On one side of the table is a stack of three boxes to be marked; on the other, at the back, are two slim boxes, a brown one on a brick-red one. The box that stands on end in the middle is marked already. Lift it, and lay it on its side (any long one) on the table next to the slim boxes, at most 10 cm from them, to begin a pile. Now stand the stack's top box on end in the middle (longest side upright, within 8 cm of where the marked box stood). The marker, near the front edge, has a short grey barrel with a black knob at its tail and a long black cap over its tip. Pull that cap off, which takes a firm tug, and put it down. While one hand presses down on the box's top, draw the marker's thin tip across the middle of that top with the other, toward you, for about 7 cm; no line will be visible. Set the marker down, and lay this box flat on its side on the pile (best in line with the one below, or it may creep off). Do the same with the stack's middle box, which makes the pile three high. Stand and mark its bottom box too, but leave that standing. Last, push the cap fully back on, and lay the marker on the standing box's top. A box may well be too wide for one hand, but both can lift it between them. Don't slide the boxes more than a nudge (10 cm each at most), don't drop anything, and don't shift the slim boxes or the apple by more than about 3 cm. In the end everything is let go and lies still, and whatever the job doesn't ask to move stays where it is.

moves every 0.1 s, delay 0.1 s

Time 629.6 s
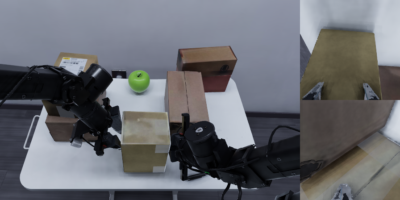C550 R514649339453557567500577436000 L484650337547588498499503600043

R480501485496489507500 L519494493498504490500
R480499485496489506500 L519492493498504490500
R480499485495488506500 L518492493498504490500
R480499485495488506500 L518492493498504490500
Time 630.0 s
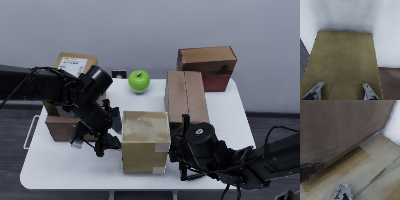C550 R514649339453556568500577436000 L484651338547588498499503600043

R480499484495488506500 L519491493498504490500
R480499484495488506500 L518491493498504490500
R480499485495488506500 L518491493498504490500
R480499485495488506500 L518491493498504490500
R486501487496491504500 L513494495498503493500
R492503490497494502500 L507498497499502496500
R500505494498498499500 L500501498500500500500
R507507497498501497500 L494504500501499503500
R513507497498501497500 L491504500501499503500
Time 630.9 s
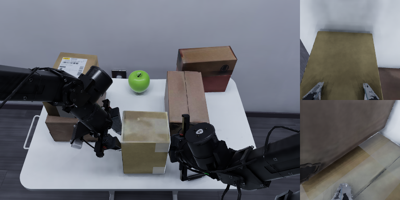C550 R515649339453557568500577436000 L484651338546589499499502600043

R519507496498501498500 L489502500
R525508489492500497514 L485496497499499502500
R528510481485499497508 L481492494499498502500
R530515478480497494510 L483480490498498502500
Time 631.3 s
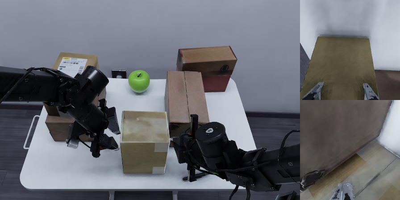C550 R523649337454563563500571430009 L479649337545589500498501600043

R530521477476496492505 L488470489498498503500
R519516483483496494500 L493478492498499502500
R518513485484495495510 L496478494498500503500
R523511487482495496509 L496472496498500503500
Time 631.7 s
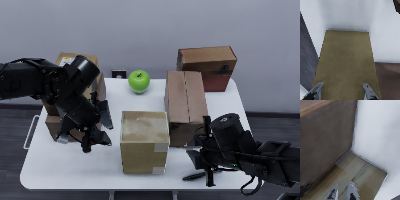C550 R530652333457576549506557418017 L477641335544590499498502600043

R519510489485496496505 L498475497
R520512485484494497511 L498475496498500503500
R525511486481494498511 L499471495497500503500
R520509487484495499506 L499476497
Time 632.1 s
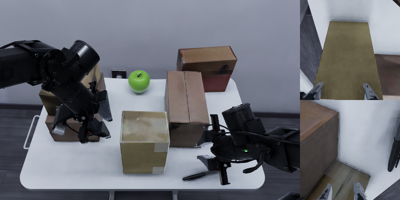C550 R540655333459585533511541409031 L479628336544590500499501600043

R517510484484494499507 L499477494498499503500
R519512482481494498506 L502471493498499503500
R515509485485496498500 L502476494
R511508484485495499500 L499479494498498503495
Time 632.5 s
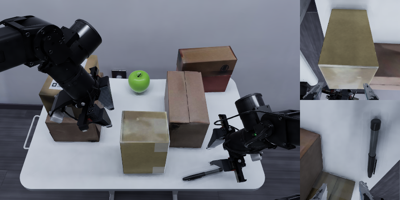C550 R547658330461591515518523404037 L480617335543590500500501600042

R510508486484496499500 L499479494498498503495
R511509486484496498500 L501477495
R505505487489497499500 L498489496498499503500
R504508488490498500500 L498492497498499503500
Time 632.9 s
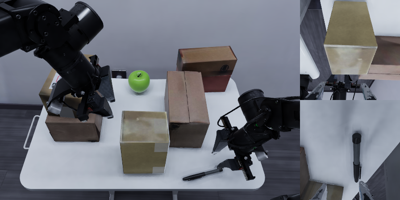C550 R550660328464593502522511403037 L481610335542591500500500600039

R504511490490498500500 L498491497498499503500
R504511490490498500500 L499489497
R503509491491498500500 L498492497
R502505491493499500500 L497497498
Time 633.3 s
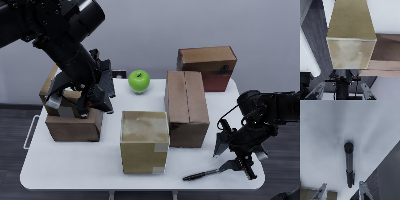C550 R552663328465593493525503403037 L482606335541591499500501600039

R501505491495500501500 L497498498
R501507492496500501500 L498498498
R500509491496500501500 L498497498
R499509492497501501500 L498498498
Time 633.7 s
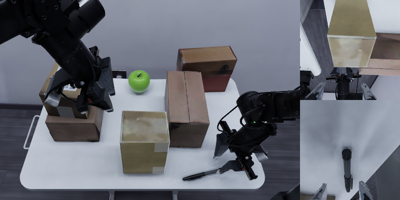C550 R552665328465593492526501403037 L482604335541591499500501600039

R499507492497501501500 L498499498
R499504492496501501500 L498500498
R499501492496501501500 L497501498
R499501492496501501500 L497501498
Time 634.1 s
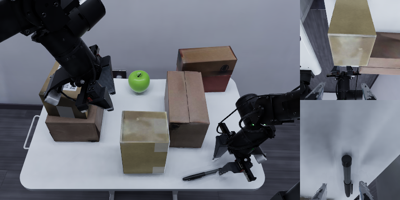C550 R552667328465593493526502403037 L482604335541591499500501600039

R499501492496501501500 L497501498
R499500492496501501500 L498501498
R499500492496501501500 L498501498
R499501492496501501500 L498501499
R499501491496501501500 L498501499
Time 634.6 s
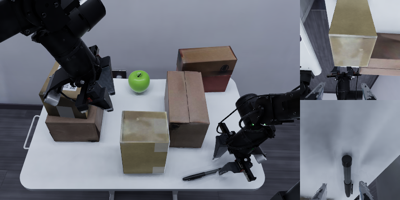C550 R552667328465593493526502403037 L482604334540592499499502600039

R499501491496501501500 L498501499
R499500491496501501500 L498501499
R499501491496501501500 L498501499
R499501491496501501500 L498501499
R499500491496501501500
R499500491496501501500
R499501491496501501500
R499501492496501501500
R499501491496501501500
R499501491496501501500
R499500492496501501500
R499500491496501501500
R499501491496501501500
R499501492496501501500
R499500491496501501500
R499500491496501501500
R499501491496501501500
R498504491496501501500
R498506491496501501500
R498507491496501501500
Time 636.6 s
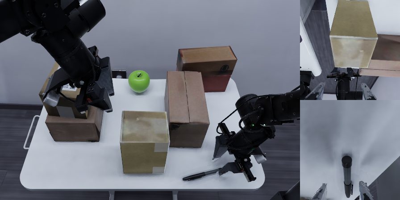C550 R552668328465593493526502403037 L482604334540592499499502600039

R498507490496500501500
R497508490496500501500
R497508490496500501500
R498508491496501501500
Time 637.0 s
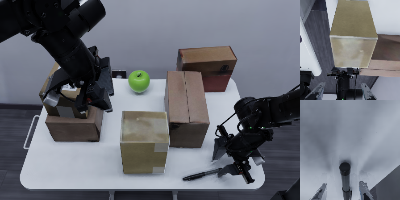C550 R552671327465593492527502404037 L482604334540592499499502600039

R498508491496501501500
R498507491496501500500
R499506491496501501500
R500507491496501501500
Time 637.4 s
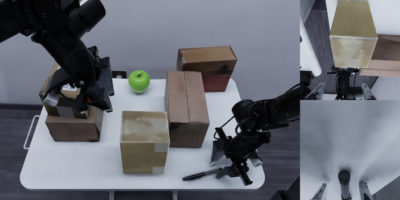C550 R551673327465593492527502404037 L482604334540592499499502600039

R499507491496501501500
R499506492496501501500
R499506492496501501500
R499506491496501501500
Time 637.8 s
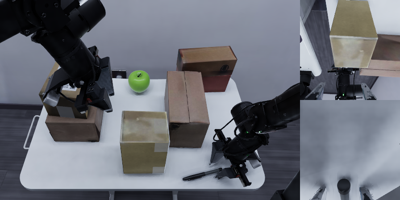C550 R551675327464593492526501404037 L482604334540592499499502600039

R500500500500500500500
hold
R500500498
R500500495
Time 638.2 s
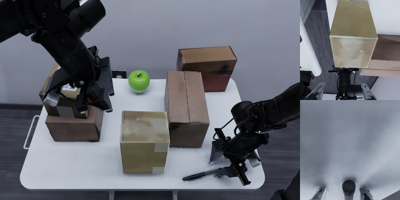C550 R551674329465593494527504404037 L482604334540592499499502600039

R500500493497501500500
R500500492496501501500
R500501492496501501500
R500501491496500501500
R499501490496500501500
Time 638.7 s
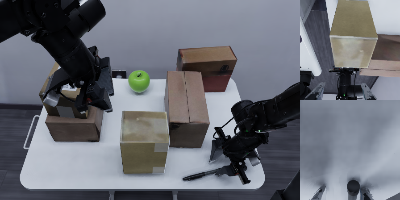C550 R551674329465593494527504404037 L482604334540592499499502600039

R499500491496501501500
R499500491496501501500
R499501491496501501462
R499501491496501501462
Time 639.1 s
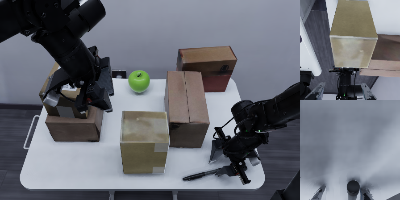C550 R551674329465593494527505404023 L482604334540592499499502600039

R499500491496501501477
R499501491496501501491
R499501490496501501492
R500501490496501501492
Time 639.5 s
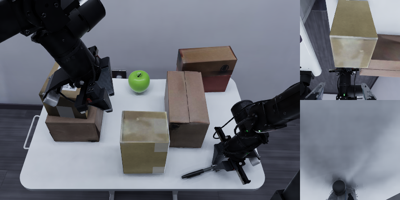C550 R551674329465593495527505404009 L482604334540592499499502600039

R499494491496501501492
R499488490496501501492
R500477488495503501492
R500469485494505502492
R493459479492507502492
